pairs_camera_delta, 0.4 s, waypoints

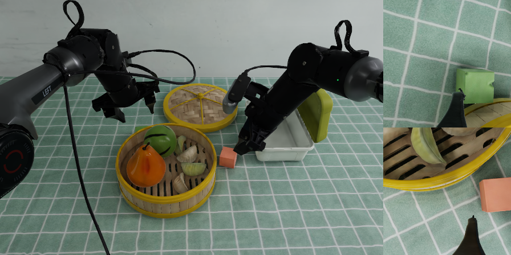R 111 26 592, -35 56 75, 39 -64 66, 57. L -132 -37 657, 13 46 88, 95 -31 1, 64. Camera 513, 1 -74 -68

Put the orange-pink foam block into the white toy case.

R: position x=-5 y=-7 z=+15 rotation rx=+1.2 ry=-1.7 rz=-5.1 grip=+5 | L: position x=+0 y=-1 z=+0 rotation rx=+0.2 ry=+0.0 rz=+0.0 grip=-1
